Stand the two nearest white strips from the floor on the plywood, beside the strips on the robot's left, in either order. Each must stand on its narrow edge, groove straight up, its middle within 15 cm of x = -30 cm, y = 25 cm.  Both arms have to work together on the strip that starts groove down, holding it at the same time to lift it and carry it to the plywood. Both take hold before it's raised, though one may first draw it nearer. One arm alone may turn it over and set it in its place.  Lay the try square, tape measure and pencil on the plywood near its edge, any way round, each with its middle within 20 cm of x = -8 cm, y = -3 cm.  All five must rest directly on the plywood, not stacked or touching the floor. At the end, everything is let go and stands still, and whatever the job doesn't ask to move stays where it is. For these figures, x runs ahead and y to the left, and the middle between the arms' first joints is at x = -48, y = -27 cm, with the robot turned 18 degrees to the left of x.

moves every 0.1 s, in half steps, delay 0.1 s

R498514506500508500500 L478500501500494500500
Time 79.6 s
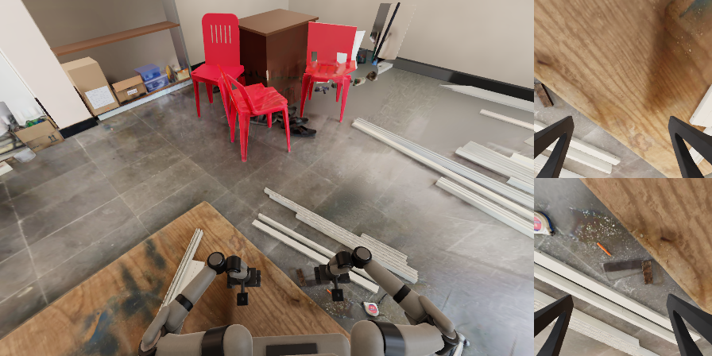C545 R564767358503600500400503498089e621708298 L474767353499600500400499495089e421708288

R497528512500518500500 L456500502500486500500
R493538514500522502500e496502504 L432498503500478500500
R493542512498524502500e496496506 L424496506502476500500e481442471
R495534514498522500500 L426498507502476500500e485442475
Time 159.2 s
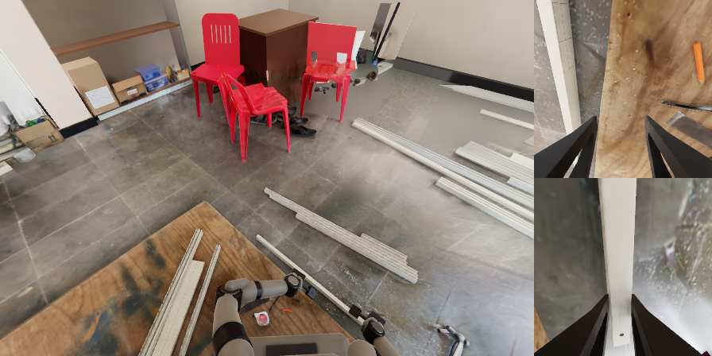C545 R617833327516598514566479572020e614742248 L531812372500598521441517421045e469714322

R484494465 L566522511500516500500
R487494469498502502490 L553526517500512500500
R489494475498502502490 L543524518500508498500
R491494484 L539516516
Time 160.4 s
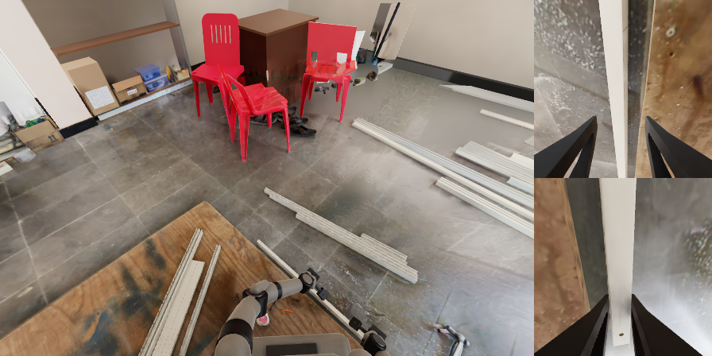C545 R613833315513599510569484570020e613740239 L546822377500598521429515431045e488721321

R496494504 L515500513500494496500
R498494508 L514498511500494496500
R498492510 L512496509498496494500
R500492510 L508496508498496494500
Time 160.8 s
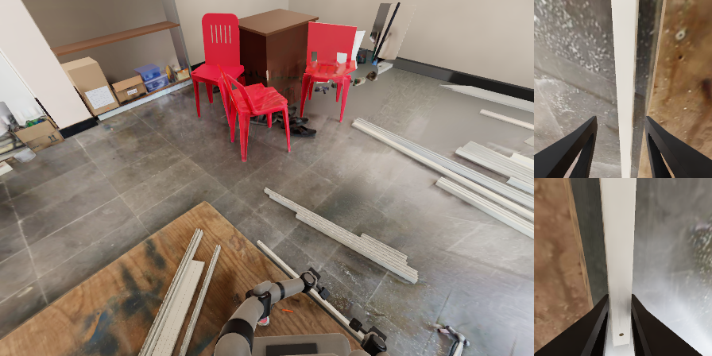C545 R613833314513599510569484570020e613740238 L548823378501598521429515432045e491721321

R498492510 L504496508500494496500
R500494510 L502494508500494496500
R500494510 L504494508500494496500
R502494510 L502496508
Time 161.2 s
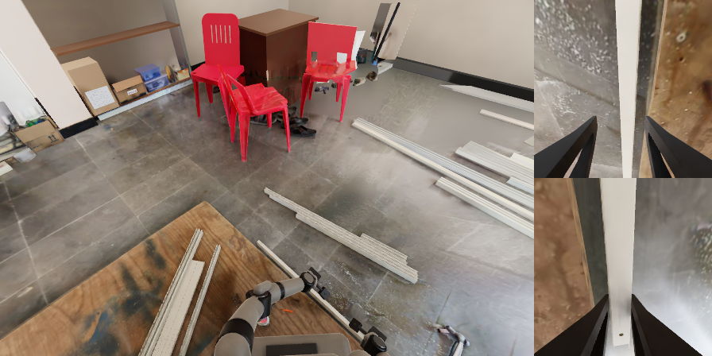C545 R613833314513599510569484570020e613740238 L548822378502598521429516431045e491721321

R502494510 L502498504
R502496508
R502498504
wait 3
L500518500
L500534498
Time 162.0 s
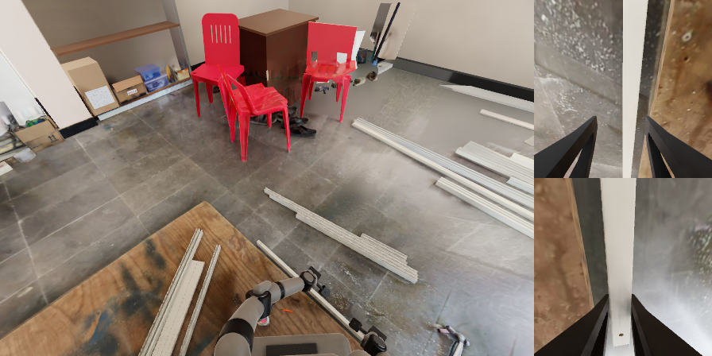C545 R613833314513599510569484570019e613740238 L548823379502598522431517429045e492722321

L500530494
L506524492
L508522498
L506522496
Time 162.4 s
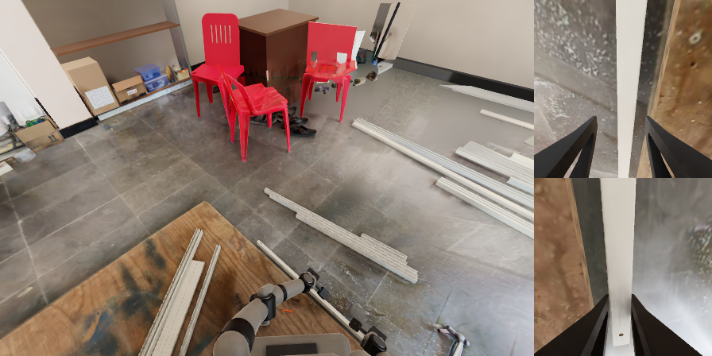C545 R613833314513599510569484570019e613740238 L547829380501598522431517429045e496724319

L504522492
L506512496
L506508496
L506510498
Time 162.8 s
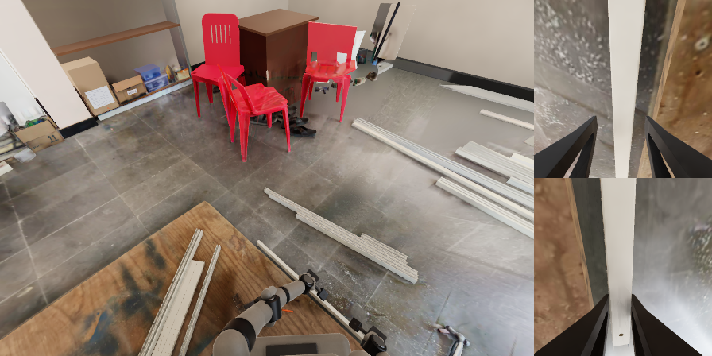C545 R613833314513599510569484570019e613740238 L547832379501598522431517429045e500725318

L502514498
L502514496
L506512494
L508506494498504500460
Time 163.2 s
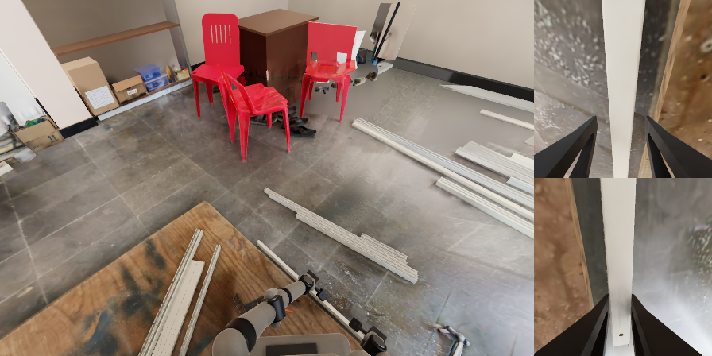C545 R613833314513599510569484570019e613740238 L547834379501598522432517429045e503726318

L506502494498504500460
L504500496500502500470
L502500498500502500480
L504500496500502500480
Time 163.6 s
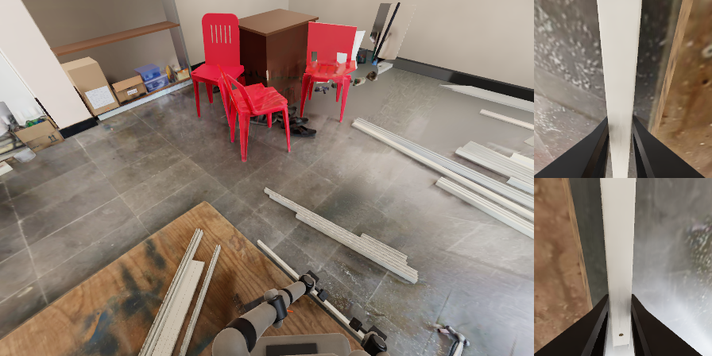C545 R613833315513599510569483570019e613740238 L547835379502598521431517429020e503726318

L502500498500502500481
hold
hold
hold
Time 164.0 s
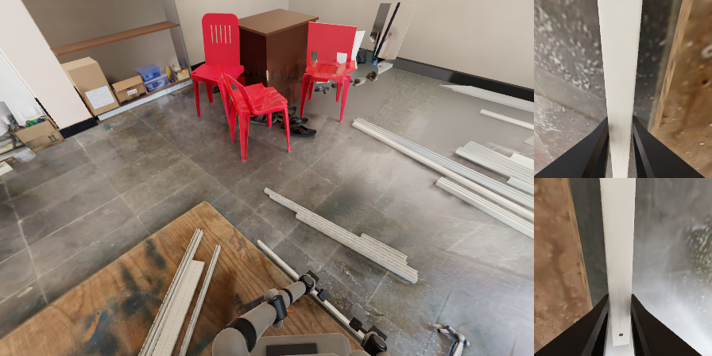C545 R613833315513599510569483570019e613740238 L547835379502598521431517429020e503725318

hold
R498478500 L500478498
R498456500 L500454498
R494436506 L500432508
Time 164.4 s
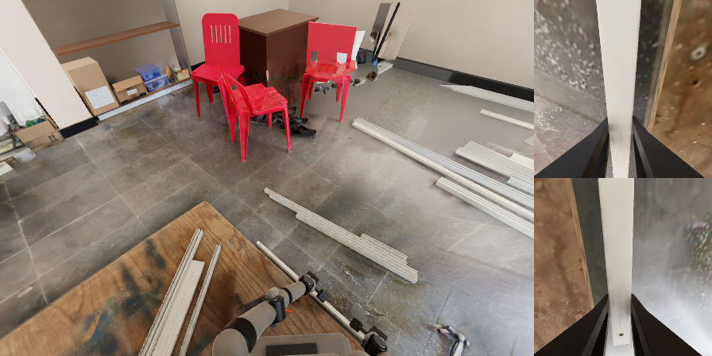C545 R613829314514599509570484570019e609741235 L547832378502598521431516429019e500723319

R494432508 L499424512
R473442513502502508490e366578444 L481430521502500504490
R461446524500504508490e322596488 L467436530
R452464550500500508490 L452458546500496504490
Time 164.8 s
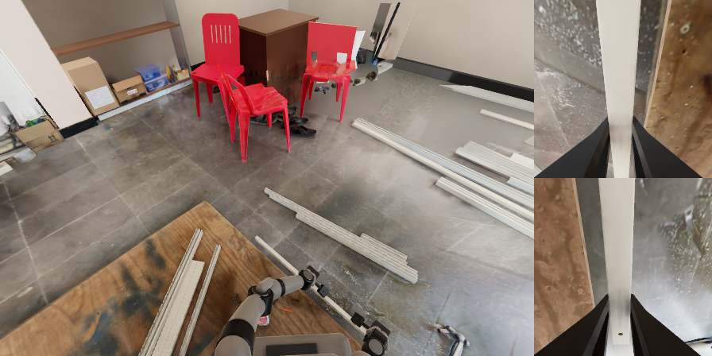C545 R612816318514598510567483572018e593751229 L545819381502598521432516429019e491716322

R441484561500500510490e456546552 L441476555500496504490
R457488558500496504490e498524550 L452488548498496502490
R457492556502496502490 L456488546498496500490
R453494556500496502490 L448490548498496502490
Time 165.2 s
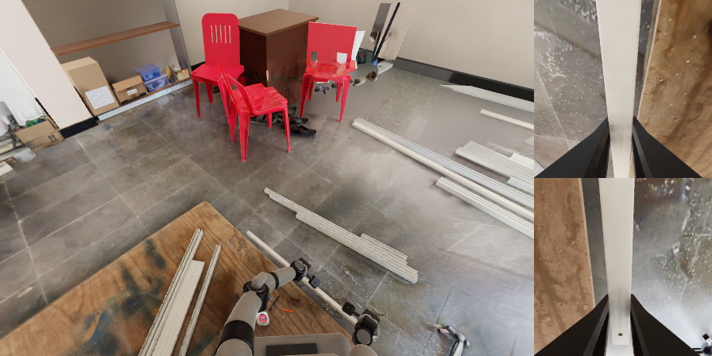C545 R601815327510599508567487573018e585758237 L533817389498598520433513427018e488713324

R458494552 L452490542
R452492544500498502490e528502551 L450488534498496500490
R444494535500498502490e526500549 L443490529498498502490
R450494532500498502490 L447492524
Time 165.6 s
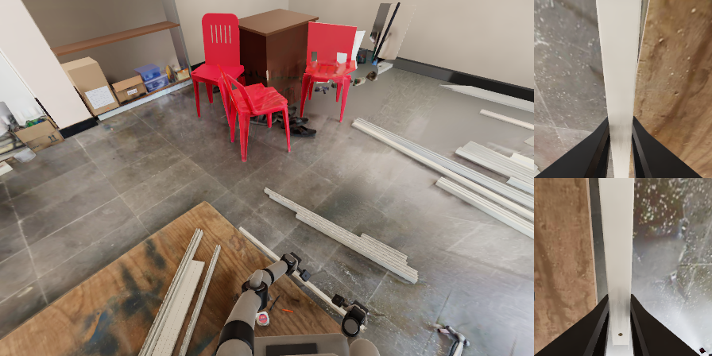C545 R591815335508599507565489575018e587760245 L521817395496598518435511425018e487712325

R445496521 L445492517498498500490e464498502
R435496513500500502490 L437492513
R436498509e502502534 L444494505
R438510507498500504490e499502532 L442508503498500502490
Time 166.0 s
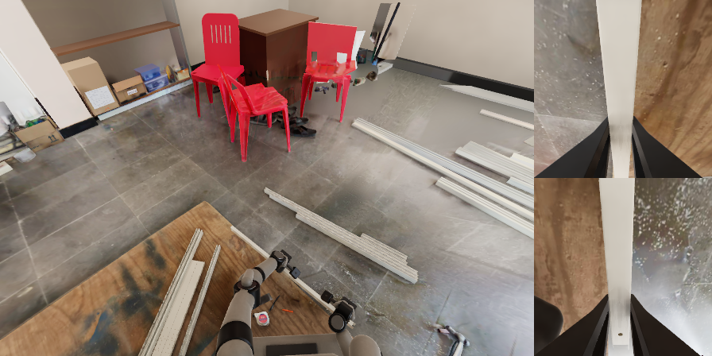C545 R578815337507600506565491576018e587761252 L508817397495599516435509424018e481712325

R446518507 L450514506
R458518504 L464514504
R476526503 L480522505
R490530506e496502510 L496526508
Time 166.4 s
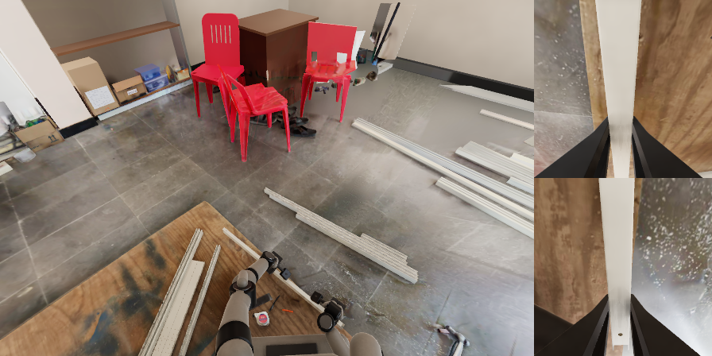C545 R570819338506600505565492576018e585762255 L500820397494599516435508424018e480714324

R492532504e499500512 L500528502
R494524502 L502524500
R498512502 L504512502498500498490
R500512502 L504510500
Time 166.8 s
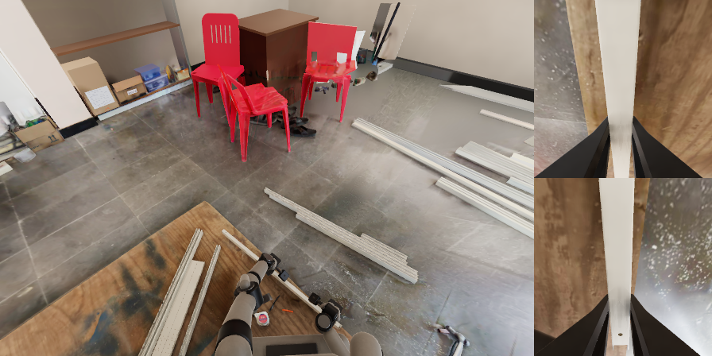C545 R569824338506600505564492576018e584762256 L499826397494599516435508424018e483717324

R498514502 L504510500
R498514502e506498508 L504512502
R500516500e508498510 L504514498
R502514502 L506512498
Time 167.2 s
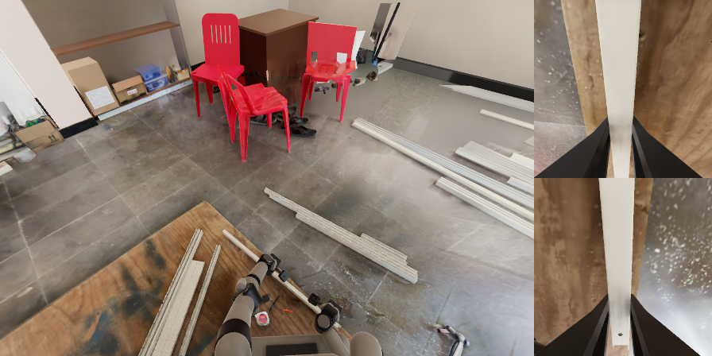C545 R569827338506600505565492576018e584763256 L498828397494599516435508424018e481721324

R500512502 L506512500
R500508502 L506506500
R498508500 L502506496
R498508498 L500506494
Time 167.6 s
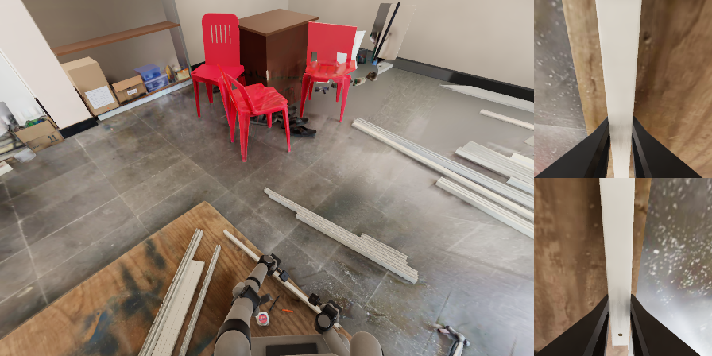C545 R569828338506600506565491576018e584762257 L499829398494598517435509425018e480724323

R498508498 L500506492
R496508496 L502506492
R496508496 L502504494
R498508498 L500504492
R498508498 L500506492
R496508496 L504502496
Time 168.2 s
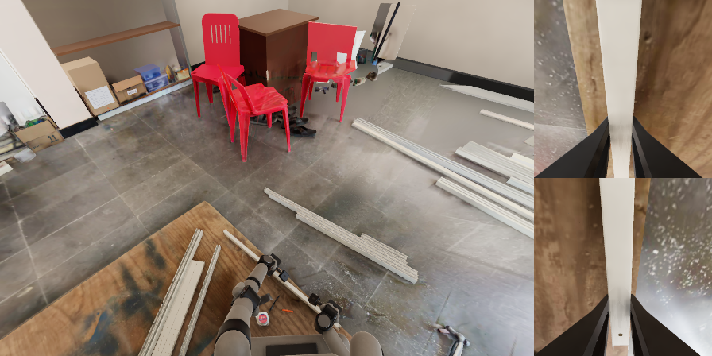C545 R569828339506600506565491576018e584762257 L499829398494598517435509425018e480724323

R496508496 L504502496
R496508496 L502504494
R496508496498502502522 L502504494
R496508496498502502522 L502504494
R498508496498502502519 L502504494
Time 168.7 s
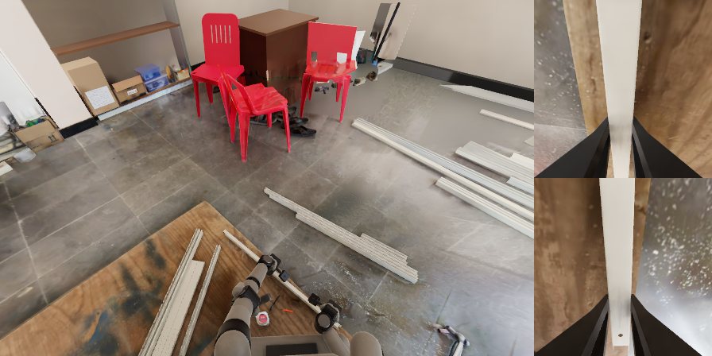C545 R568828338506600505565492575035e584763257 L499829398494599516435508425018e480724323

hold
hold
hold
hold
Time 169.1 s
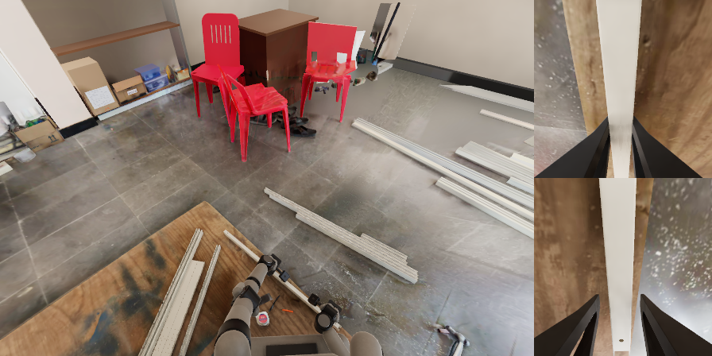C545 R569829338506600505566492575038e584762257 L499829398494599516435508425018e480723323

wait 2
R498476498
R496454498
R482448505 L498502496510500490490
R475458515498498502500 L496500494521500481490
R465480522498498504507 L478500495527498481490
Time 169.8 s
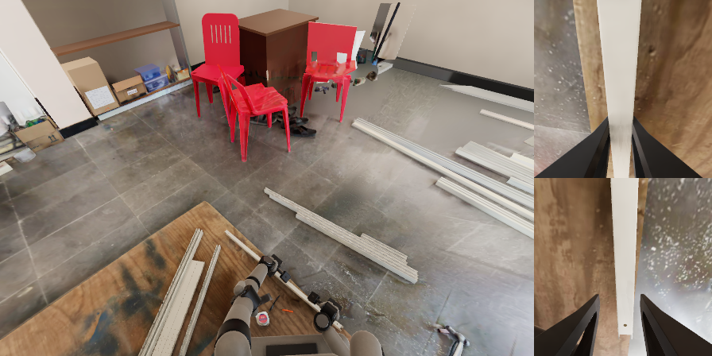C545 R566820339505600505565493575038e586762260 L505829396504597522435519427019e478722323

R465500526498500502507 L464498500527496483490
R457510526496500504507 L456500500527494485490
R451506528496500506500 L460500500527496483490
R454504532498500504506 L464500498527498483490
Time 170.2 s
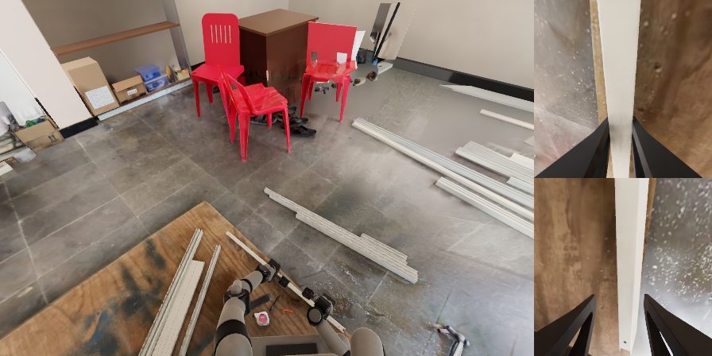C545 R560822344504600502565495576046e582762267 L502829396519590539441542431018e471721320

R453504530498500506500 L470500497527498483490
R453506528498500506506 L478500499516498491521
R455504530 L482500501508498500521
R451506528498500504506 L488498503504500504518
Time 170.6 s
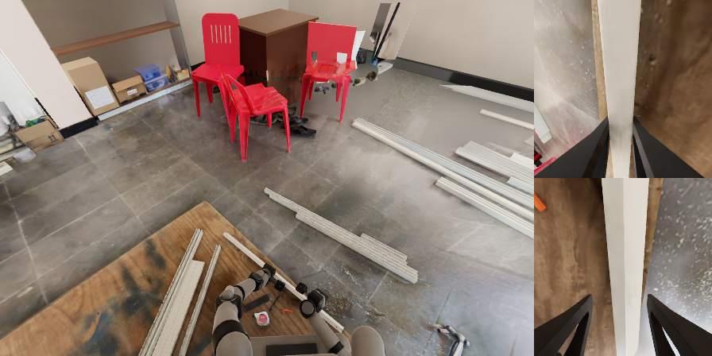C545 R552824349502600500566499575053e575763274 L500829395526583549446555436036e466723318

R452506532498500504500e451504528 L488498503
R457504530500500504505e455502524 L478490491
R463502528 L467482480
R483498517 L459460476
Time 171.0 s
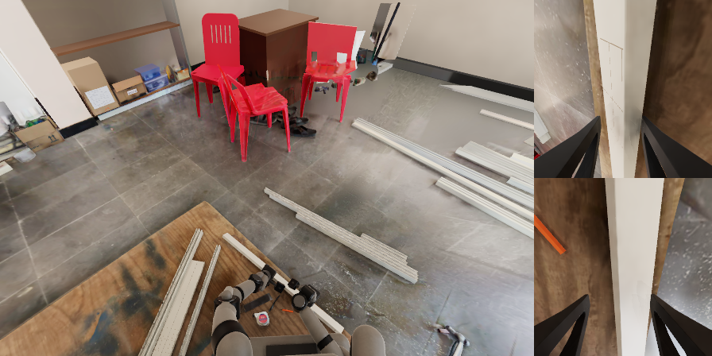C545 R543826354500600499566501575058e568764278 L500829390527584548445554436038e462721317

R492496508 L451438484
R498496504 L455426488502498504500
L456424492502496506500e437438483
R500496504 L462422492502496506500e443438481
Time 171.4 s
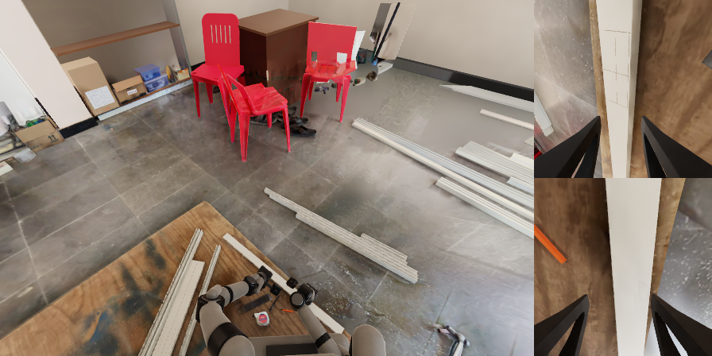C545 R543826355500600499566501575058e567764280 L494817386526584548445554436038e451712314

R500496504 L472450499
L476448509496492508500
L484438505486488509500
L494424506486490509500
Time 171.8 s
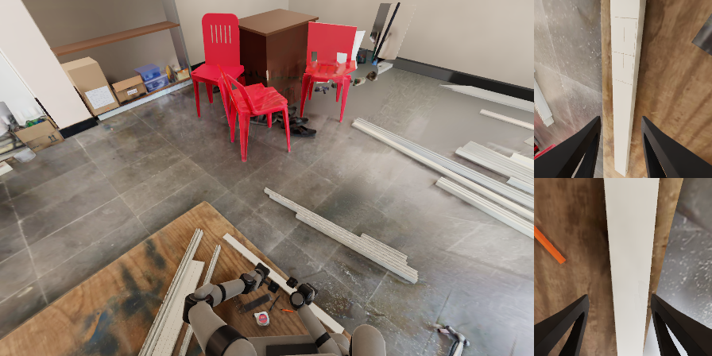C545 R543826355500600499566501575058e567764280 L493807384522587544447548430038e445703313

L499422524483486511500
L501430526477482515500
L507448524486488509500
L524434537488488505500
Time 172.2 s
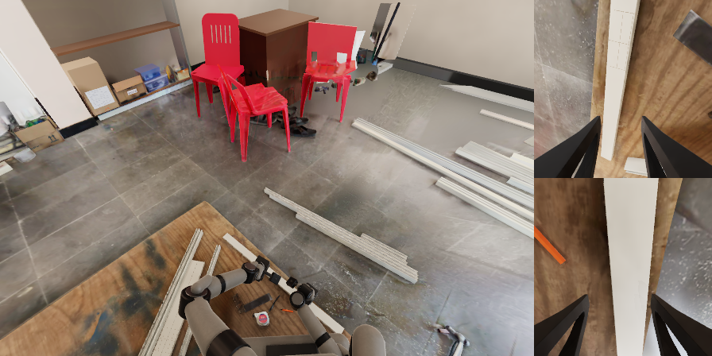C545 R543826355500600499566501575058e567764280 L491797386510594532450532419038e446694314

L526426537480482507500
Re490504494 L520436537488488503500
Re490504494 L518430543490488504505e519482513
L516434533478482507505
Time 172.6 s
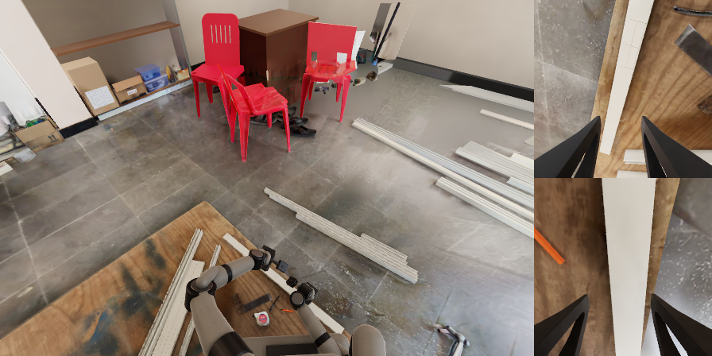C545 R543825357500600501566500575058e566764280 L496787389504598518455518413040e451689318

R500506492 L513446531486484505500
R500504494 L525440531488488501500
R500504496 L523436527482486501500
L520438533486488501500
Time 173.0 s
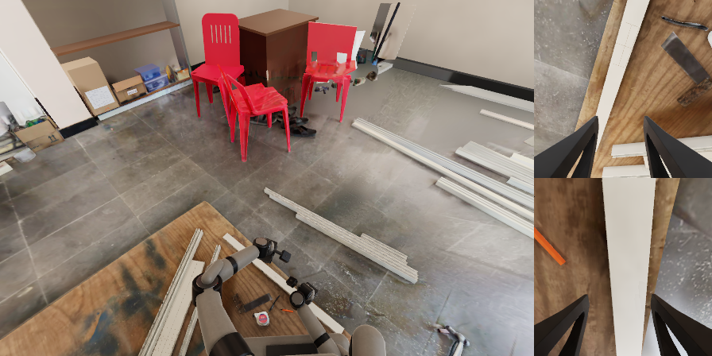C545 R542825356500600500566500575058e566764280 L497779392499600502464502407042e456688321

L519442531490490502500
L517454521488490501500
L517458519490492500500
L517460519494494500500
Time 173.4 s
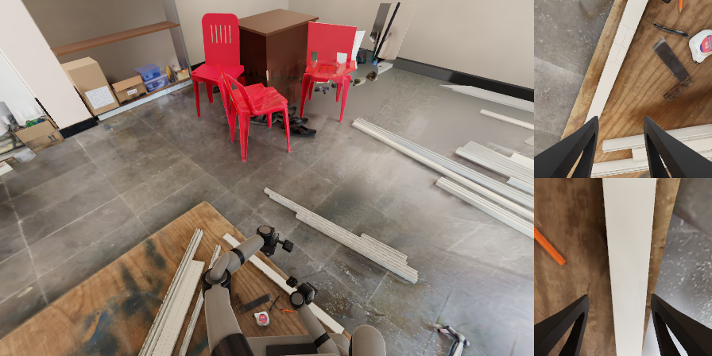C545 R542825356500600500566500575058e566764279 L499772395497600492470492405042e462686323

L515464519496494498500
L509472516498496498500
L507472516498496500500
L507472514498496500500
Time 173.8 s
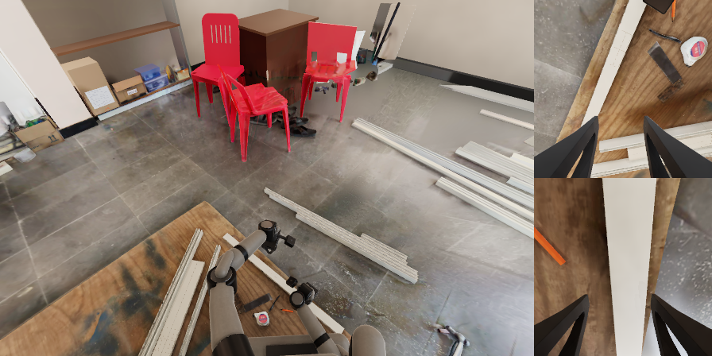C545 R542825356500600500566500575058e565764279 L501769396497599488473488405042e466686324

L511470517498496500500
L509470516
L507474514500496498500
L503478512
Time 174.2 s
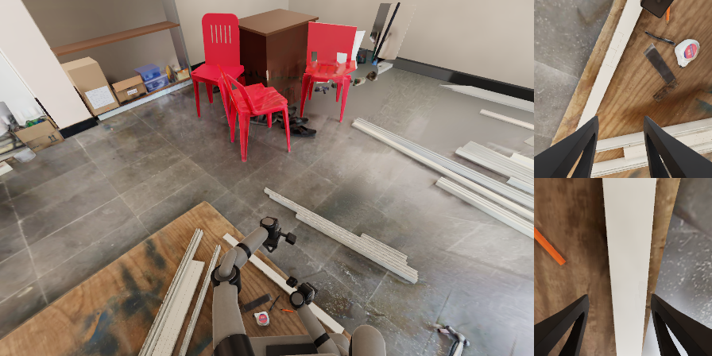C545 R542825356500600500566500575058e565764279 L502767397497599484474484405042e469686325

Re492502496 L501482512
Re492502496 L501484512
L501484512
L502484510
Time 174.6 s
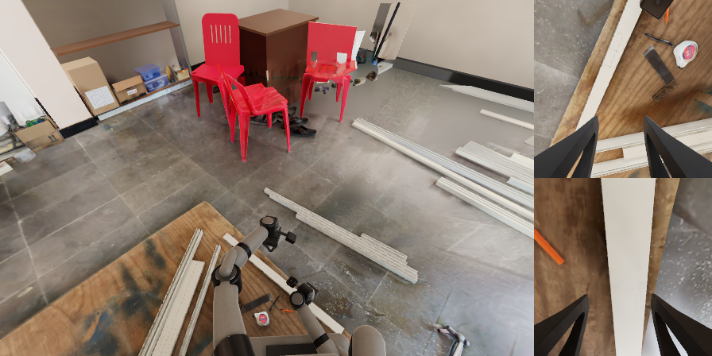C545 R543825356500600500566500575058e565764279 L502766397498599484475484404042e469685325

L502488508
L502494506
L500496502
hold
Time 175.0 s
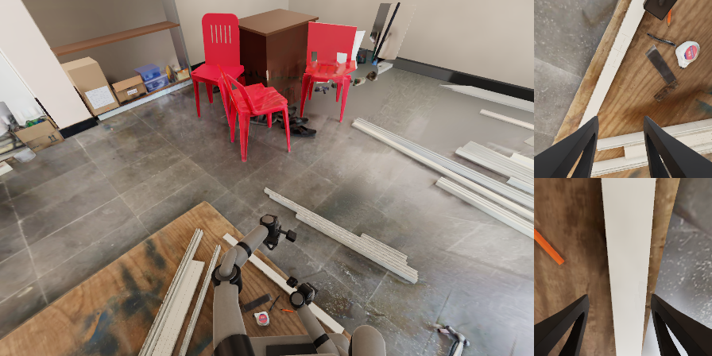C545 R543825356500600500566500575058e565764279 L502765398498599485475485404042e469685326

hold
hold
hold
R504514504500498502500
R508526508
